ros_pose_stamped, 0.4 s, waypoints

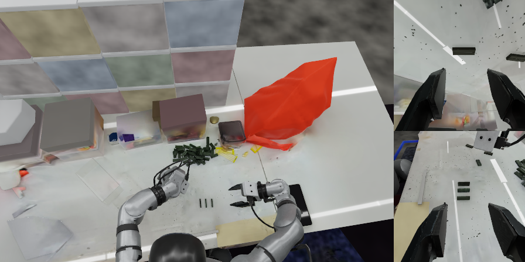R 250 -164 95, -2 88 -47, 100 2 -2, 49. L 344 109 43, 20 42 -88, -90 44 1, 51. Camera 57 -29 1046, 45 -2 -90, -5 -100 -1
right_pose: {position: {x: 0.2502, y: -0.1636, z: 0.0948}, orientation: {x: -0.605, y: -0.608, z: -0.354, w: 0.372}}
right_gripper: {position: 0.0490}
left_pose: {position: {x: 0.3442, y: 0.1089, z: 0.0433}, orientation: {x: -0.511, y: 0.825, z: 0.132, w: 0.201}}
left_gripper: {position: 0.0506}

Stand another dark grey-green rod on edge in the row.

right_pose: {position: {x: 0.2502, y: -0.1635, z: 0.0947}, orientation: {x: -0.605, y: -0.608, z: -0.354, w: 0.372}}
right_gripper: {position: 0.0503}
left_pose: {position: {x: 0.3443, y: 0.1052, z: 0.0134}, orientation: {x: -0.512, y: 0.825, z: 0.133, w: 0.200}}
left_gripper: {position: 0.0501}
